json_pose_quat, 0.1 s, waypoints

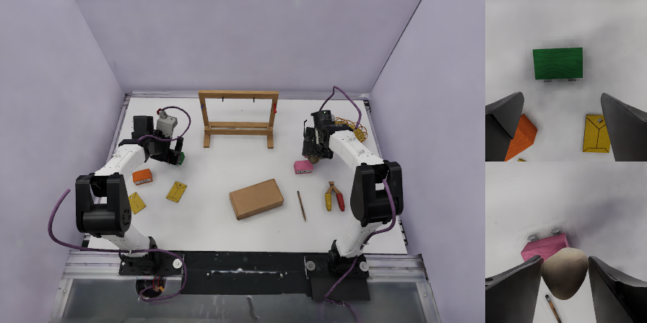R 393 -263 88, 43 -10 -90, -18 -98 2, 50. L 384 292 87, 56 -21 -80, -32 -95 2, 91. Camera -149 10 974, 50 0 -87, 1 -100 1
{"right": {"position": [0.393, -0.263, 0.088], "rotation": [0.031, 0.970, -0.086, 0.226], "gripper": 0.050}, "left": {"position": [0.384, 0.292, 0.087], "rotation": [0.059, 0.937, -0.153, 0.307], "gripper": 0.091}}

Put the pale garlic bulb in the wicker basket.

{"right": {"position": [0.430, -0.290, 0.103], "rotation": [0.013, 0.975, -0.053, 0.215], "gripper": 0.030}, "left": {"position": [0.381, 0.294, 0.077], "rotation": [0.054, 0.941, -0.154, 0.298]}}
